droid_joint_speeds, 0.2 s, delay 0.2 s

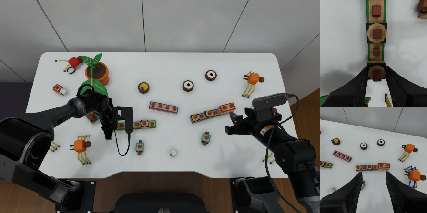R joints 4 41 -34 6 42 -10, 219 -263 246, 68 17 -71, 24 -97 0, 45. L joints -23 104 -50 1 42 60, 254 181 45, -1 -1 -100, -100 -6 1, 31. Camera -1 -1 854, 38 -1 -93, -2 -100 1

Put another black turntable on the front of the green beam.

[0.00, 0.00, 0.00, 0.00, 0.00, 0.00, 0.55, 0.00, 0.02, 0.01, 0.00, -0.03, 0.00, 1.00]
